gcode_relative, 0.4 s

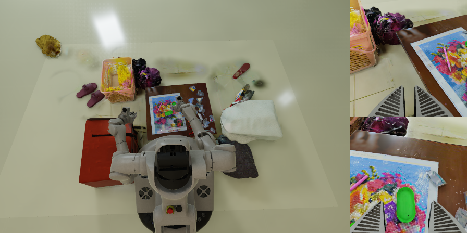R 667 -38 56, 60 19 -78, 30 -95 0, 80. L 553 312 133, 66 -22 -72, -32 -95 1, 17. Camera -189 -2 1484, 46 -1 -89, -4 -100 0

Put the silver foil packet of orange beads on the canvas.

T1 G91 G1 X-55.6 Y-66.5 Z-1.6 A0.9 B1.4 C-19.5 S81.7
T2 G91 G1 X0.0 Y0.0 Z0.0 A0.0 B0.0 C0.0 S18.1
